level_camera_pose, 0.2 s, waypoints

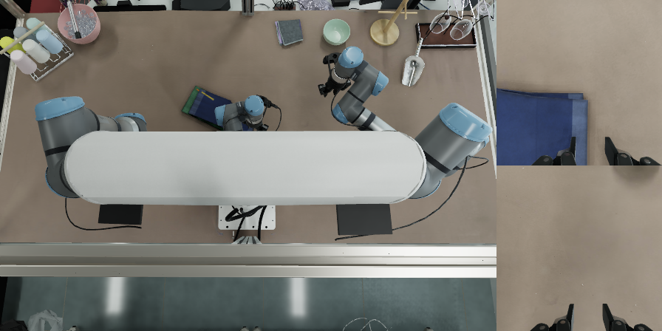R 351 1352 598, 0 100 0, 98 0 20, 42. L 15 1489 483, 0 100 2, 90 1 -44, 42. Camera 1530, -1 98 20, 100 1 0
R588838400500600500598500520042 L504872371500600502590501456042

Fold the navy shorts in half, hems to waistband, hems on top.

L504872371501600502590500456042
